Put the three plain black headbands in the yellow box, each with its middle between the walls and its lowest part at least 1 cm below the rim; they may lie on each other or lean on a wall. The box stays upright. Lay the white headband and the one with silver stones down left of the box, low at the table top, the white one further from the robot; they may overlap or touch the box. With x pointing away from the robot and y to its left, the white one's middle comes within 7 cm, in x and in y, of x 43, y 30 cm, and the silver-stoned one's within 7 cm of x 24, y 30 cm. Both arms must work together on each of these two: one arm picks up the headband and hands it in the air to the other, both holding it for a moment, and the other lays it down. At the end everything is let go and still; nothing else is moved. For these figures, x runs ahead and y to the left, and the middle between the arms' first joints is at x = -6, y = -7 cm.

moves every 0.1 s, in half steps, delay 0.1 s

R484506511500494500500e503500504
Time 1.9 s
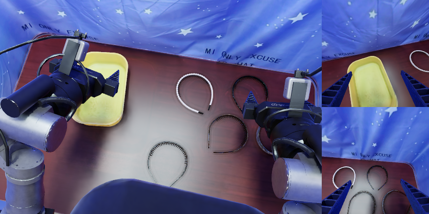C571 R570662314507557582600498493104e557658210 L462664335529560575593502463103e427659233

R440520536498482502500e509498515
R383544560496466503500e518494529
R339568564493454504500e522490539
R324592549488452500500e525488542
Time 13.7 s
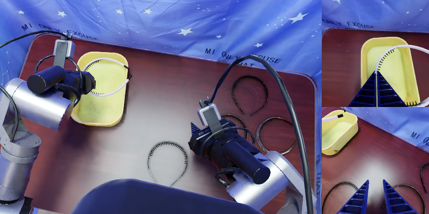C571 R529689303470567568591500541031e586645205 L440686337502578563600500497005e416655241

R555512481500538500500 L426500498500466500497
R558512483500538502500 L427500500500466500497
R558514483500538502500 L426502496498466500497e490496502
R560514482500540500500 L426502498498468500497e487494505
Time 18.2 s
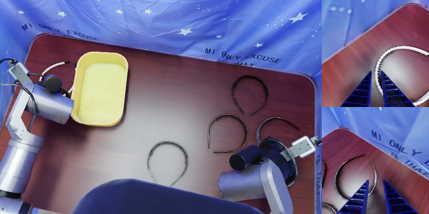C571 R595706285566566537549500413031e566655198 L402714336458578546574500567023e415654242

R516548509 L507460493
R516538507 L505462495
R513528506 L506466497
R509520504e513496512 L504472497
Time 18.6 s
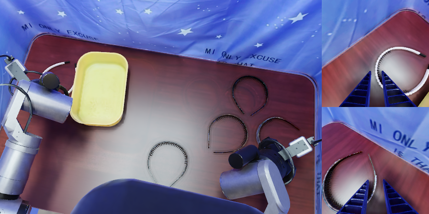C571 R598714287566566537549500413031e567655199 L404707335458578546574500567024e414654242

R507516503e513496512 L502476500
R505510503500500498487 L502480498
R501508504500500500487 L502482500
R501504504500500500473 L500488500
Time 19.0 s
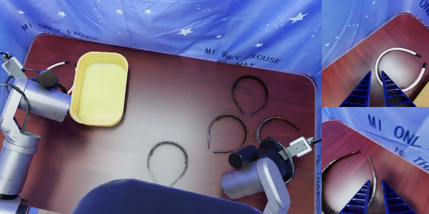C571 R599717287566565536548500412020e568655201 L404704334458578546574500567024e414654242

R498502502500500500480 L500494502
R498500500500500500492
hold
hold
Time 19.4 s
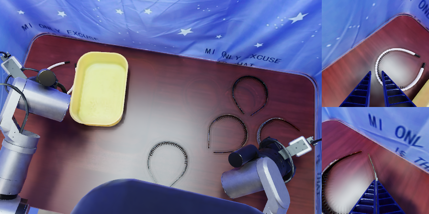C571 R599717287566565536548500412004e568655201 L404703334458578546574500567024e414654242

hold
R496480501 L500486500500500500508
R496460501 L500474500500500500508
R476440511 L501458504502500500505
R460430516 L501450504
R448438525 L501452504
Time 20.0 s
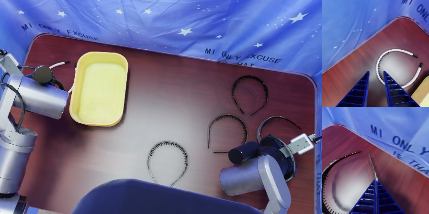C571 R595707288567566535548499412004e567655203 L404696334458579545574501568031e413653243

R449452522 L501458504
R470476514 L501476504
R489492508 L501490504
hold
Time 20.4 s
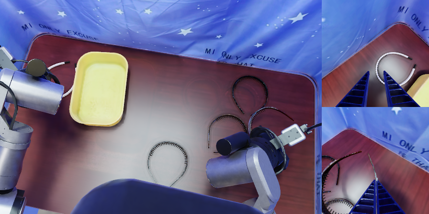C571 R588701291566566536548500412004e564656206 L404691334458578546574500568031e412652245

hold
R479494508500494500497 L524494499500510500500
R456488517500488500497 L548490497500518498500
R437486523502482500497 L564490494498528498500
R434486525502478500497 L567490491498534498500
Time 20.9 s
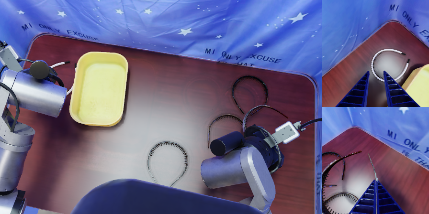C571 R581699293564565541554500416004e562657207 L412690334464579550581500558031e412653244

R431486524500476502497 L567488491500536498500
R434484525500476502497 L566488493500536500500
R432484526500476500497 L568488493498536500500
R432484526500476500497 L570488492498536500500e502502498
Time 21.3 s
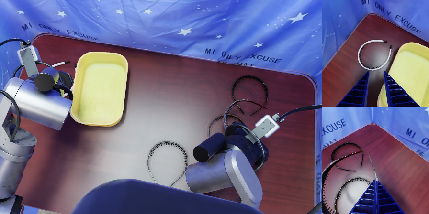C571 R568696298556565551568499427004e561657209 L426687332479580557594500535031e411653242

R432484526502476500497 L568486493500534500500e502502500
R431484524502476502497 L572488492500534498500
R431484524500474502497 L570486494500536498500
R432484526500474500497 L569484497500536498500
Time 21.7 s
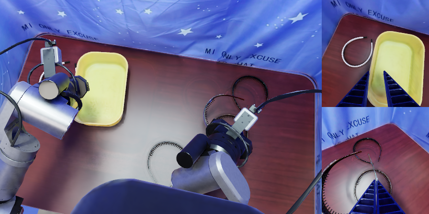C571 R554694303546565560580499440004e559657212 L441685330494581559600500509031e411652243

R432484526502476500497 L569484497500536500500
R429486524502476502497 L570484494500536500500
R431486524500476502497e502494532 L570484494500534500500
R434486525500476500497e505492538 L571484496500534500500
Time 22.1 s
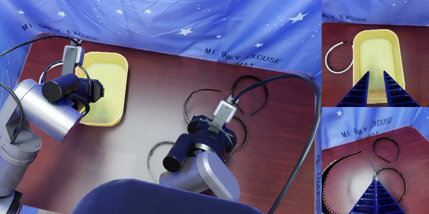C571 R539691308534565567589501454004e557657216 L455682329509581557599500484031e410651247

R436484525502476498497 L570486494498536500500
R435486523500476500497 L568486495498536500500e496482540
R431486524500476500497 L566486495498534500500e496480542
R439486522502478500497 L562488496500532500500
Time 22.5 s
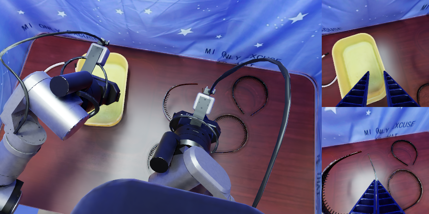C571 R527688313523565572595500470004e557655223 L469679327524582552591500459031e410648253

R458492514500486500497e508490529 L540492498500520500500
R469494510500486500497e518488529 L528496499500522500500
R470492514502480500497 L530496498498530502500
R479494508502486500497 L519496502500518500500e488480523
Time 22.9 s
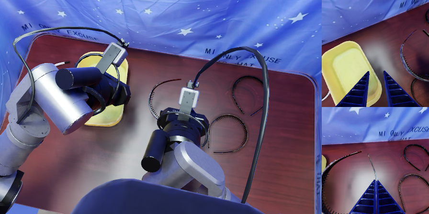C571 R518686315513565575598500482004e558654227 L477678326533583545581500441031e410646258

R487494505500486500497 L513496504500520500500e481478518
R487496505500478500497e539486511 L512500498498530502500
R489494506502476500497e547482513 L513498502500524500500
R489494506502476500497 L511496504500516500500
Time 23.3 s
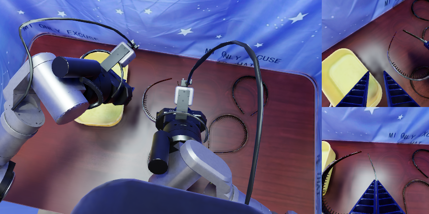C571 R516686316503565576600500496004e563652229 L480677326540583539570500428031e408642262

R485494505500482500497 L513498502500508500500
R489494506500490500497 L513496502
R487494507 L514498499
R491496506 L514498499
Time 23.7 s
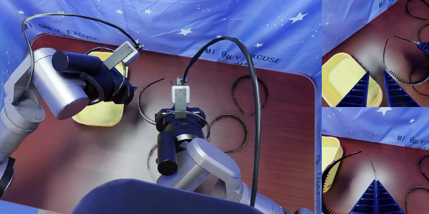C571 R513685317496565576600500505004e567650231 L483676326542583538567500426031e409642263

R493496504 L510500500
R493496504 L508500498
R491498504 L510500498
R491498504 L510500500
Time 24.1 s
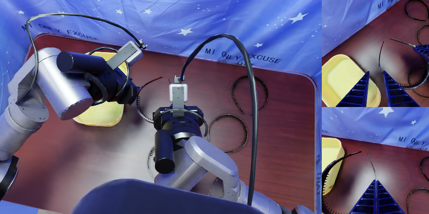C571 R511684318496565576600500505004e566650232 L484676326542583538567500426031e410642264

R496500503e504494509 L506500501e498492509
Re508494509 Le495492507
hold
hold
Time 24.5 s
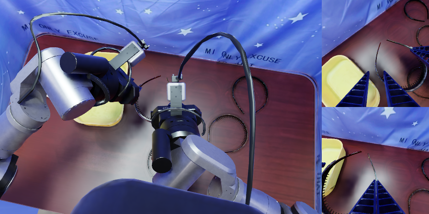C571 R510684318496565576600500505004e565649233 L485676326542583537567500426031e410641265

hold
L503512504
L505522505498496500500
L505524503496494501500
L505518503498494498500
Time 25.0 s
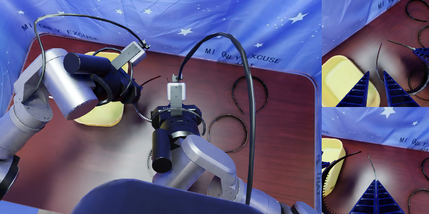C571 R510684318496565576600500505004e566649233 L486679326541583537569499427031e411642265

L505514503
L504516501498496498500
L502516502
L502516502
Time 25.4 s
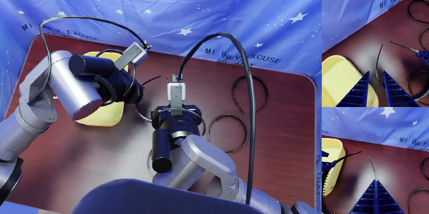C571 R510684318496565576600500505004e566649233 L487681328541583538571498429031e412643264

L502516502
L504516501
L502510502
L502510502500500500487
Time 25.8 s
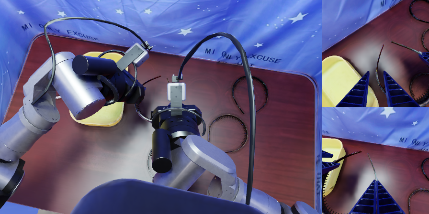C571 R510684318496565576600500505004e566649233 L487684328541583538571498429031e413643264

L505512503500500500487
L502510500498500500492
L500504498500500500480
L500502500500500500481
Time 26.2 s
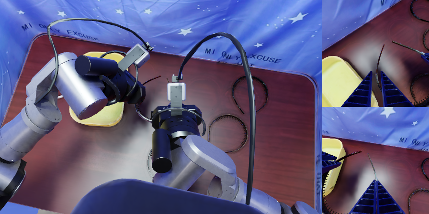C571 R510684318496565576600500505004e566649233 L488685329541583538571498429008e413644264

L500500500500500500493
hold
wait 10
R500500500500500500521
R500500500500500500521
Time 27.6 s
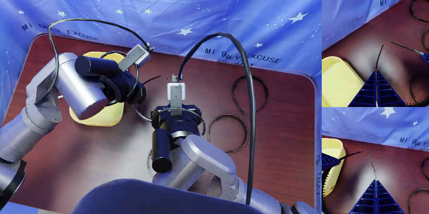C571 R510684318496565576600500505008e566649233 L488685328541583538571498429005e413644263

R500500500500500500515
hold
hold
hold
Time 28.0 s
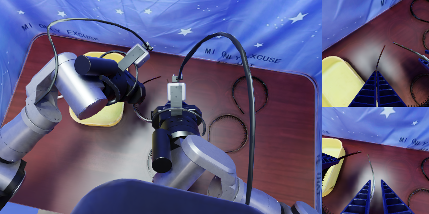C571 R511684318496565576600500505023e566649233 L488685329541583538571498430004e413644263

hold
R498486490
R500470482
R507466472 L476502494500496500497
R514470469 L455504488500494500497
R527494470500506502509 L438504484500490500497
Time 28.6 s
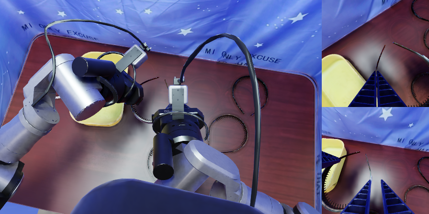C571 R512679313497565576600499505023e567649231 L483686328539583539572498431004e410644261

R536512475500512502509 L436502484500488500497
R539530478498518500506 L433502483500486500497
R533534483496520501500 L433502483500486500497
R534540485494522501500 L433502483500486500497
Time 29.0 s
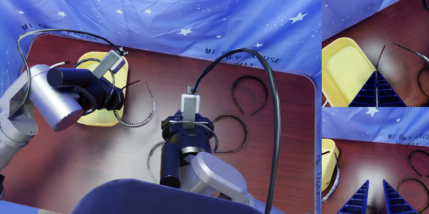C571 R520683309505565576600500493031e569651226 L470687324535584542578498438004e401643252

R534538485496522501500 L434502484502486500497
R534540485496522501500 L433502483502486500497
R532540486496522501500 L431502483500486500497
R532540488496522501500 L432502485500486500497
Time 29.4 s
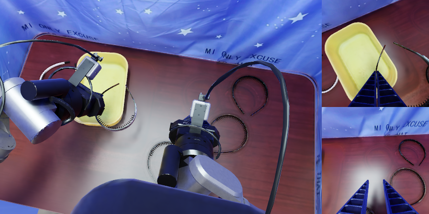C571 R528691307517567572597500477031e567653222 L456687321531583546584499446004e394641243

R532540488496522501500 L431502483500486500497
R532538488496522501500e479512478 L433504481500486500497e481492445
R533536490496524501500e478512480 L433502483500486500497e483492444
R527530491496518503500 L433502483500486500497
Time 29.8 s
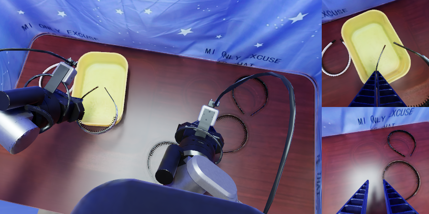C571 R534698304528569567592500462031e565654219 L442688317526584548589499455004e389639232

R521524492498512502500 L432502485502486500497
R517518495 L431502483502486500497
R515516495 L431504483500486500497
R510508498 L431502483500486500497
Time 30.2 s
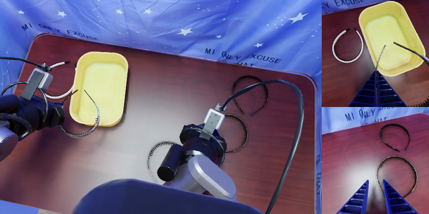C571 R538702303531569565590500457031e564655217 L428689314521583551593499464004e385635222

R502502500 L429504483500486502497
R500500500 L427506484500486502497
L431506483500486500497
L433516483500484500497
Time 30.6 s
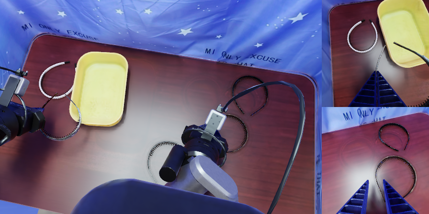C571 R538703303531569565590500457031e565655216 L414689311516583553596500472004e384632213

L433526483500484500497
L444542485500486500497
L455552488500486500497
L474564491498488500497
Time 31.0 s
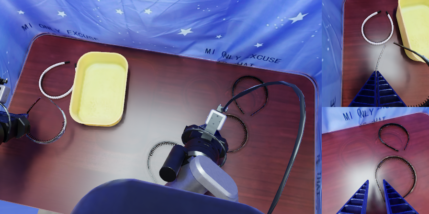C571 R538703303531569565590500457031e565655216 L403697309510583555598500482004e386632208

L487564494498492500497e531532494
L498542498e524524497
L500530502
L500530502
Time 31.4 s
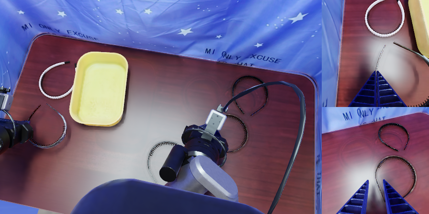C571 R538703303531569565590500457031e565655216 L401707308508583555599501485004e390637206

L502522500
L500512502
L501510504
L500514502
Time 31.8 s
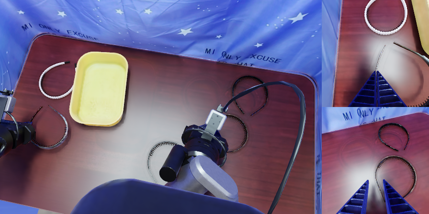C571 R538703303531569565590500457031e565655216 L401710307508583555599500485004e391638206

L500514502
L500514502
L502514502
L502508502
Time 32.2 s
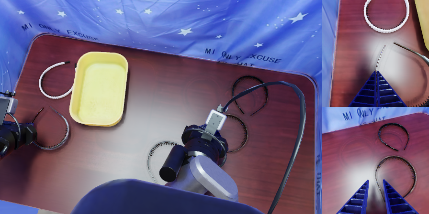C571 R538703303531569565590500457031e565655216 L401713307508583555599500485004e392639207

L500506502
L501508504
L500508502
L502508502
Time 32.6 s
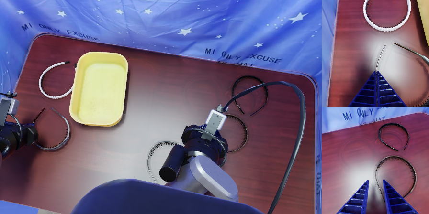C571 R538703303531569565590500457031e565655216 L401715307508583555599500485004e393639207

L500510502
L502510502
L500504502502498498517
L502500502502498498517
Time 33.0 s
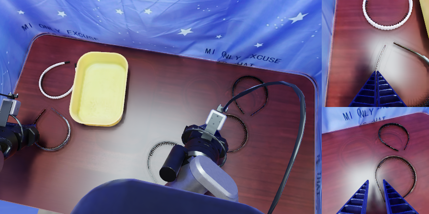C571 R538703303531569565590500457031e565655216 L401716308508583555599500486007e393640207

L500500502500500500513
hold
hold
hold
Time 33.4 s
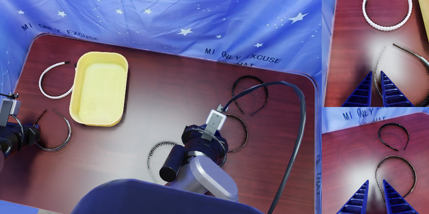C571 R538703303531569565590500457031e565655216 L401716308508583555599500486020e393639207

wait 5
R504518507 L499488496
R505536513 L499476494
R509548517 L498464492
R508548519 L500460490
R507538517 L500462490500500500505
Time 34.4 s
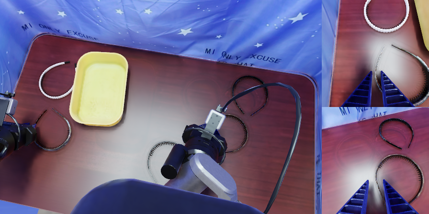C571 R540712306531570565590501457031e564655217 L401710306508583555599500486020e392638206

R507530513 L500466492
R504520509 L499472494
R504514507e507494515 L499478496
R502510508500498498486e509494517 L499482496
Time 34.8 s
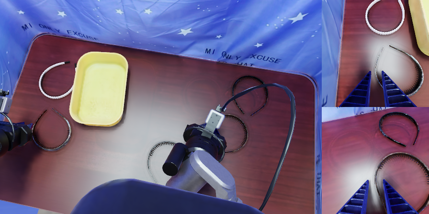C571 R540717308531570565590501456031e564655218 L401705305508583555599500486024e390635204

R503508506499496496486 L502484498
R501504504500498498474 L502490498
R500500502500500500481 L502496498
R500500502500500500492
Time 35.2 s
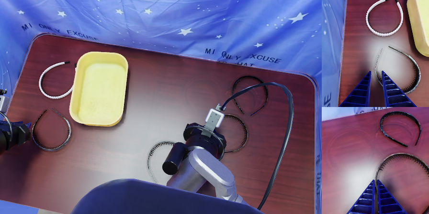C571 R541718309531570565590500457003e565654220 L401703305508583555599500486024e389635204

hold
hold
hold
R498478500 L500488500500500500508
R496458501 L500476500500500500508
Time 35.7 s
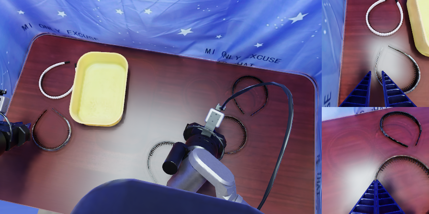C571 R541717308531570564590500457003e564654220 L401702305508583555599500486027e389634203

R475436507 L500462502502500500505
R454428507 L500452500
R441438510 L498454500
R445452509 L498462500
